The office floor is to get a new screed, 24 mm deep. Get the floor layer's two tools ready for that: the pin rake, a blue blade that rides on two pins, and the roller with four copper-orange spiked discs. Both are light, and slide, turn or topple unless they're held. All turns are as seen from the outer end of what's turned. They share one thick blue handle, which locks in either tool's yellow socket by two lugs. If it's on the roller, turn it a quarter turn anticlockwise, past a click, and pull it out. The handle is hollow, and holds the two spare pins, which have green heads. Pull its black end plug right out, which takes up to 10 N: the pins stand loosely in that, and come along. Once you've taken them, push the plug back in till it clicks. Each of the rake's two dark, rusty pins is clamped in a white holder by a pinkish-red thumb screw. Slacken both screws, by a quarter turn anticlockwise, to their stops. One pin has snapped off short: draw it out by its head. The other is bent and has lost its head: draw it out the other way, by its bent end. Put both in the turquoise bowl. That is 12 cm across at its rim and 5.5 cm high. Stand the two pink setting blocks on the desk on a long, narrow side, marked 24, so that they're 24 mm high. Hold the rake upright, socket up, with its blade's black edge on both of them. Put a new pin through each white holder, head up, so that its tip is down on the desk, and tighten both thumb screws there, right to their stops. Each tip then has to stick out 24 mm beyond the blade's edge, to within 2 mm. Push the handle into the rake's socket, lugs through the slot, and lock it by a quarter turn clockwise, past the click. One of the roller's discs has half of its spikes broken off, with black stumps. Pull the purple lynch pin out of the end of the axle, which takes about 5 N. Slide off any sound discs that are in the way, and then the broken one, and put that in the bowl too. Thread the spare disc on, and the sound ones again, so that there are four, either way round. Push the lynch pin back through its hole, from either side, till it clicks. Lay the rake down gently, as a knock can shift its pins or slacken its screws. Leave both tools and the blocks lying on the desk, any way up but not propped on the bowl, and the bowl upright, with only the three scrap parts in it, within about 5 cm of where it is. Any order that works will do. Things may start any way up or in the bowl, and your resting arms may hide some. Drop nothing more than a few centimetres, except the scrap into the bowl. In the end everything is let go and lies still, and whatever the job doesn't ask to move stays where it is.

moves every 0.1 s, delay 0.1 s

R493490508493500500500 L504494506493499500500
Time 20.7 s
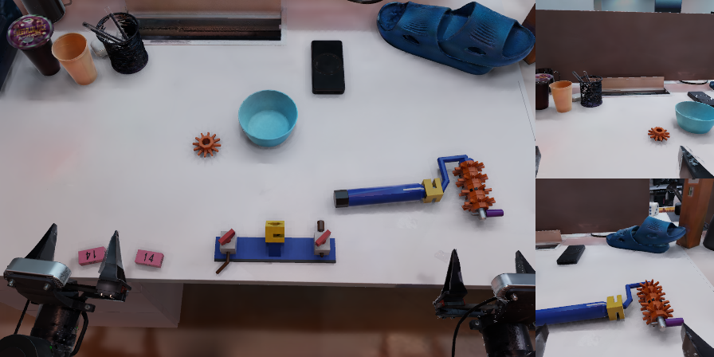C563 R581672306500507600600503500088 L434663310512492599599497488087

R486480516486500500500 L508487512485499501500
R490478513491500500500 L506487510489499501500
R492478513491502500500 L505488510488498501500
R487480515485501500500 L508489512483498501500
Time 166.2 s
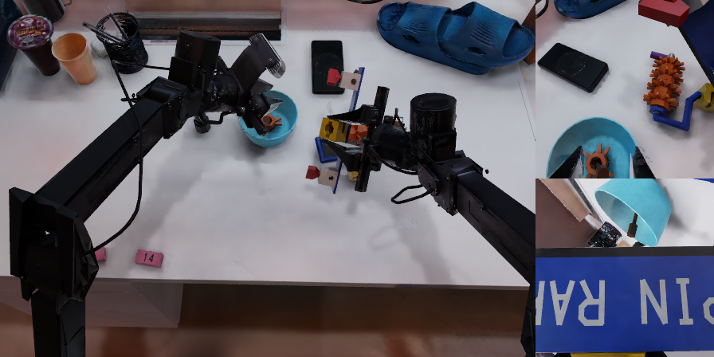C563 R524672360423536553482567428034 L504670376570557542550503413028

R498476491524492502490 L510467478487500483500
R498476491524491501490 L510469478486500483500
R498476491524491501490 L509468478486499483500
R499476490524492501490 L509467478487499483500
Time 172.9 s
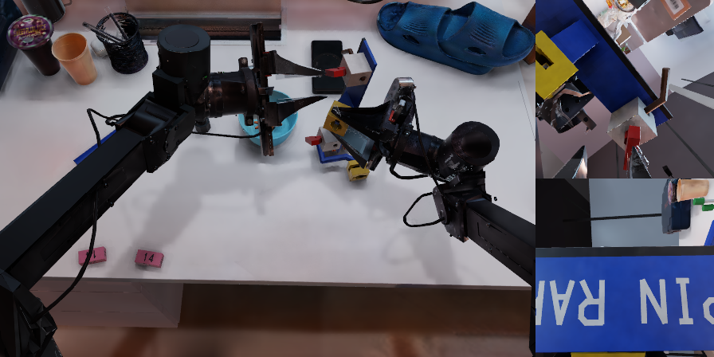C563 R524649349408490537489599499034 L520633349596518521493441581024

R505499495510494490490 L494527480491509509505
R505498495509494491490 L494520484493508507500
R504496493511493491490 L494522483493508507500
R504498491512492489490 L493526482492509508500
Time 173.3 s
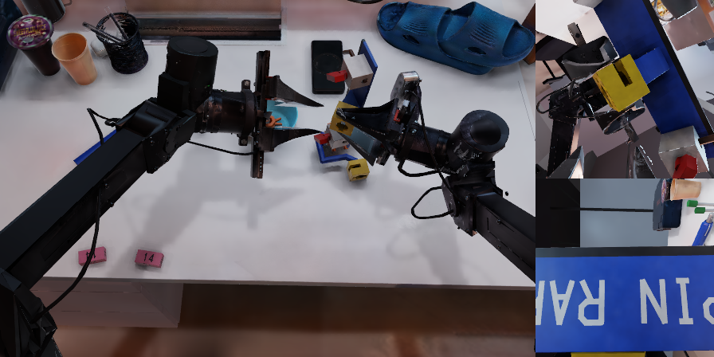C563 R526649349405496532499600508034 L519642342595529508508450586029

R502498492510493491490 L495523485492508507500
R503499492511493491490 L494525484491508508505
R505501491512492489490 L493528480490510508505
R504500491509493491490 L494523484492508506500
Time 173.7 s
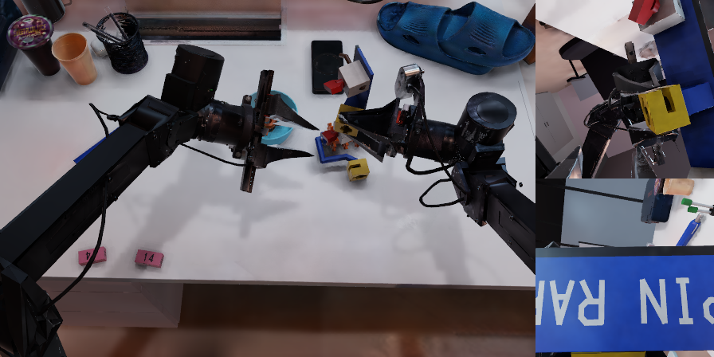C563 R528649347403505525510597522034 L517651336592538494522461589032

R504502490510492491490 L494525482491508507500
R504504489512490490490 L493526480490510508500
R503503488509491492490 L494521483491508507500
R504505487509490492490 L499523482491507506500
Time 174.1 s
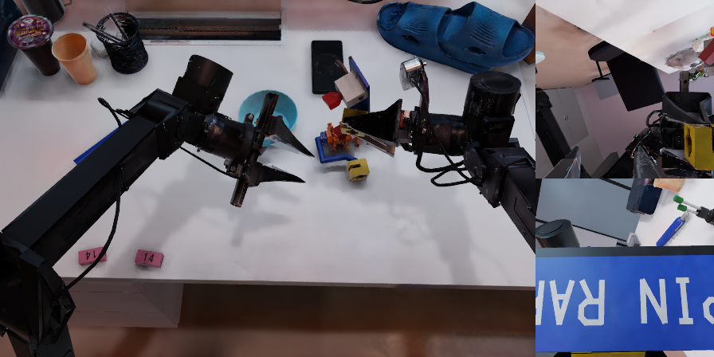C563 R529649346403513521520592534034 L515659331588545483532471590033

R505507487510489490490 L504524482492507505500
R506507485513488489490 L504518486494505504500
R506510483513488489490 L502509491496503502500
R506512484513488489490 L499501497
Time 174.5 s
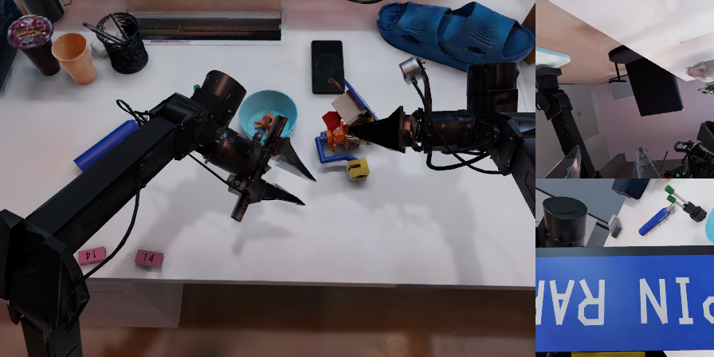C563 R532652343405528514531580551034 L516666326584548474540480589033

R506512485513488489490 L498500498
R506514485512488490490 L498500498
R505516486512488490490 L498500498
R505521487512489490490
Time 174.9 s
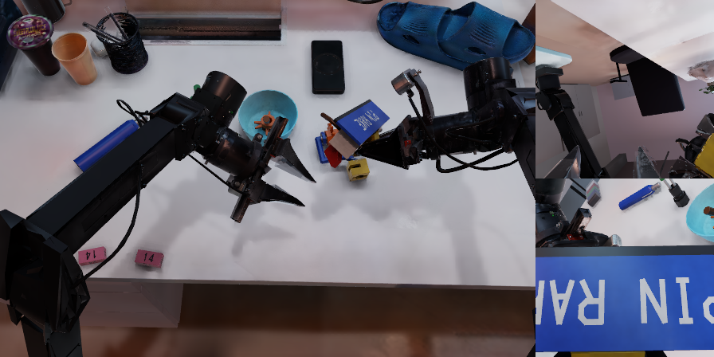C563 R535658341410542509537565567034 L516666326583548473540480589033

R505524487512489491490
R504527488511490492490
R502526488509491494490
R500521490507493496490
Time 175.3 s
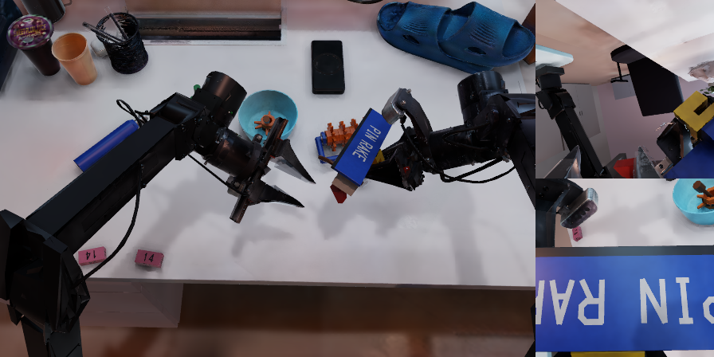C563 R539669338418556506538546580034 L516666325583548473540481589033

R497507493504495500490
R497503493503496501490
R497504492502496501490
R497507492502496500490
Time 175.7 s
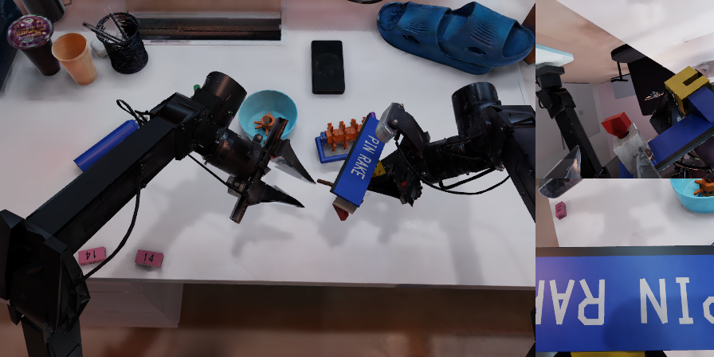C563 R540676337422562507536535586034 L516666325583548473541481589033

R496505492501497501490
R496503493501497502490
R496501493500497503490
R496502492500498503490
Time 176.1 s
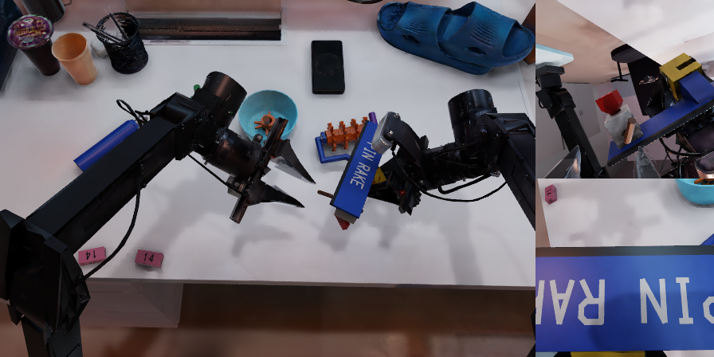C563 R541680337425565508535530589034 L516666325583548473541481589033

R496502492499498502490
R496501493499498502490
R495497493499498504490
R494496493498498505490
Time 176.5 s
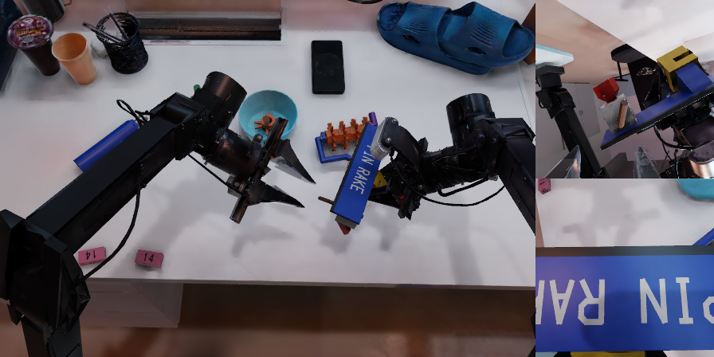C563 R541682336426567508534527590034 L516666325583548473541481589033

R494494493497499505490
R494494493497499505490
R494494493497499505490
R494494493496499505490
R494494493497499505490
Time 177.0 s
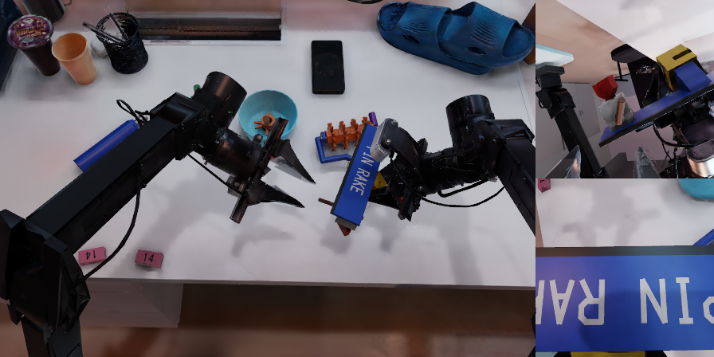C563 R541682336426567508534527590034 L516666325583548473541481589033

R495495495498499504490
R497497498
R499498499
hold
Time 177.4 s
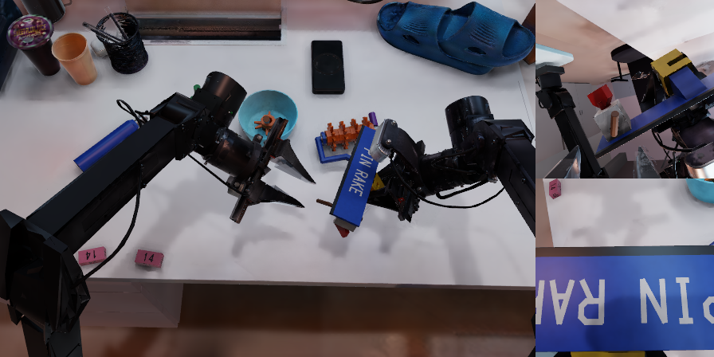C563 R540681335424564506532530590034 L516666325583548473541481589033

hold
hold
hold
L510505498506501498494
L519509495512502496494
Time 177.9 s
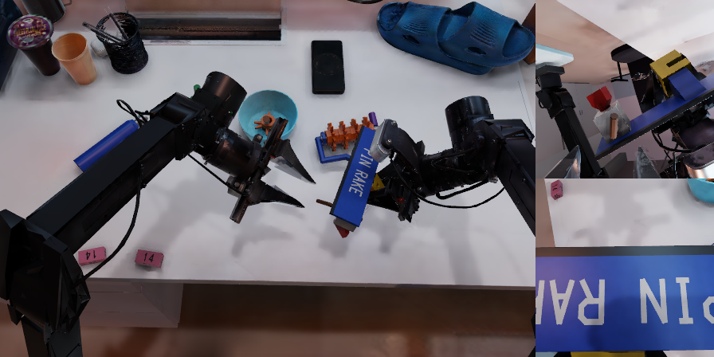C563 R540681335423564506532530590034 L516666325584548473541480589032

L521509495510501497500
L519505498507500498500
L511503501503499500500
L507503501
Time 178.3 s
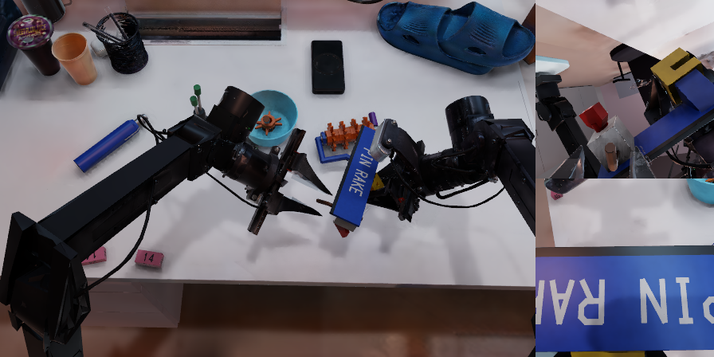C563 R540681335423564506532530590034 L523669323585546474542471586028

L503503501501499501471
L502503502501499501471
L500503502501499501484
L500504502501499502495
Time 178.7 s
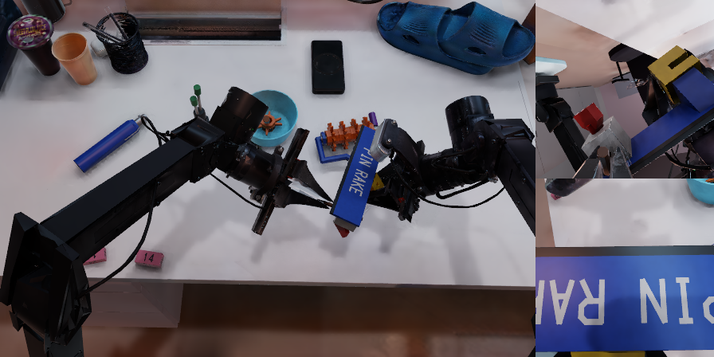C563 R540681335423564506532530590034 L524669323585546475542470586005

L500504501501499502495
L500504501501499502495
L493502504
L485500507
L477498509
L472497511
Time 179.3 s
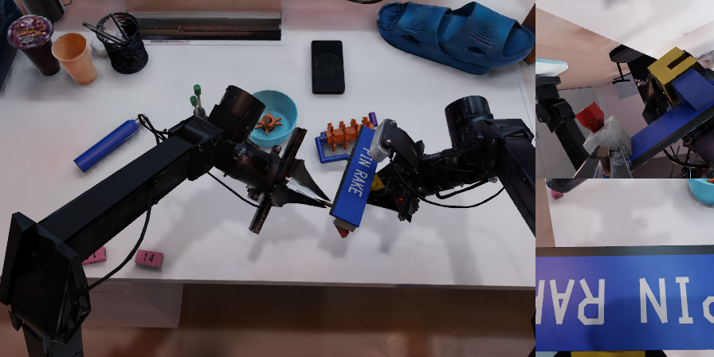C563 R540681335423564506532530590034 L520669324585547475542470586005

L472496511
L473496510
L478500517499494502495
L484502522498488503495
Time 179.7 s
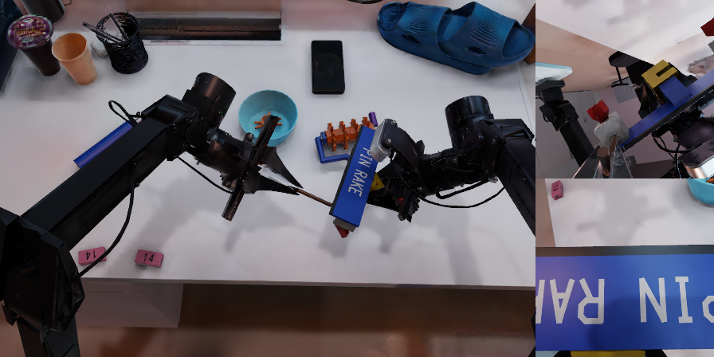C563 R540681335423564506532530590034 L510669330584549478539471587005

L489505529498483505495
L492505531498481506495
L492504533498480506495
L492505533498479506495
